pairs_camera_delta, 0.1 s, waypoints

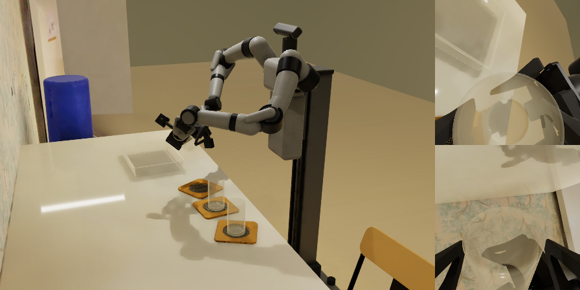R -118 -9 1927, -47 69 -55, 77 1 -64, 80. L -152 -35 1898, -8 9 99, 60 -79 12, 62. Camera 852, 0 -94 -34

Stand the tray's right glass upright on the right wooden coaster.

R: position x=+20 y=-29 z=+21 rotation rx=+0.4 ry=+0.6 rz=+0.3 grip=+1 | L: position x=+0 y=+0 z=+0 rotation rx=+0.2 ry=-0.2 rz=+0.6 grip=-13
